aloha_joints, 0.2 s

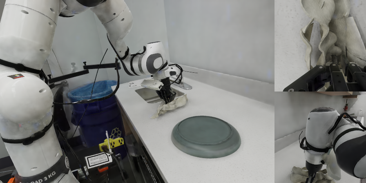R joints 32 30 -2 -117 -2 155 15, 545 322 23, 13 4 -99, -32 95 0, 13. Camera 187 -449 404, 23 92 -31, 94 -30 -16
[0.567, 0.516, -0.029, -2.038, -0.041, 2.701, 0.268, 0.15]

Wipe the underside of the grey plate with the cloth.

[0.563, 0.544, -0.026, -2.019, -0.032, 2.711, 0.272, 0.00]
